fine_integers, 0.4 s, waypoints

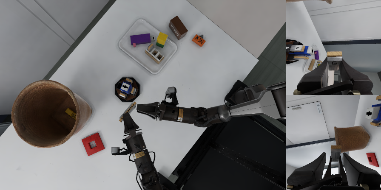R 340 48 255, 86 51 0, -9 16 -98, 41. L 363 105 258, 86 -48 -16, 9 -17 98, 26. Camera 335 44 938, 5 -6 -100, -77 -64 0
34003,4804,25508,-13184,9189,-6646,4128,36331,10518,25757,16098,8302,8521,2599

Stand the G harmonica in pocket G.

32670,3971,25338,-13264,9259,-6616,4172,36331,10518,25757,16041,8328,8507,0
